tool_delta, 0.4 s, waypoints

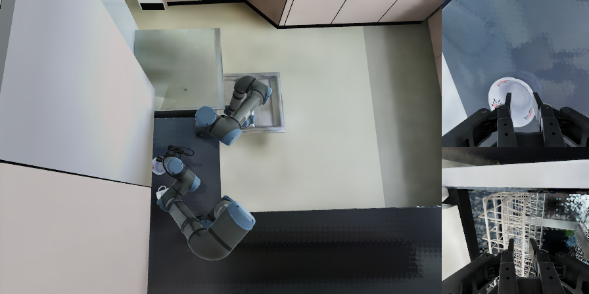R -31 2119 673, -94 31 13, -31 -95 -1, 24. L -311 1473 207, -32 93 19, 87 37 -32, 32. Camera 2418, 0 98 20, 100 0 0

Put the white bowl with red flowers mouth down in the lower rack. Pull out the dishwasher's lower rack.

R500500500500500500499 L470523504491491499501
